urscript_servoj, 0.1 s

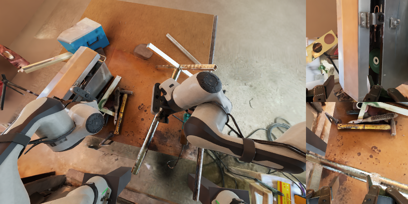R joints -42 34 88 -120 -25 133 -33, 438 47 296, 0 37 -93, 100 0 0, 54. L joints 19 -28 -22 -156 66 130 -27, 436 531 325, 31 79 -53, -19 -49 -85, 64. Camera 266 43 934, 33 5 -94, 9 -100 -3
servoj([-0.7332, 0.5884, 1.5435, -2.0867, -0.4348, 2.3290, -0.5765]) # right
rq_move(98) # right
servoj([0.3265, -0.4816, -0.3819, -2.7253, 1.1479, 2.2715, -0.4676]) # left
rq_move(69) # left

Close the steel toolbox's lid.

rq_move(100) # right
servoj([0.3244, -0.4743, -0.3807, -2.7092, 1.1402, 2.2656, -0.4567]) # left
rq_move(68) # left
